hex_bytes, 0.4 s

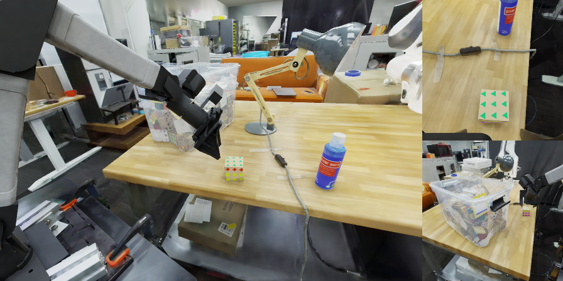R -1 292 471, 74 67 -7, -7 -3 -100, 74. Camera 391, -3 48 88, 100 6 0

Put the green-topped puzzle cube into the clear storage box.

79080A8637C6804821011
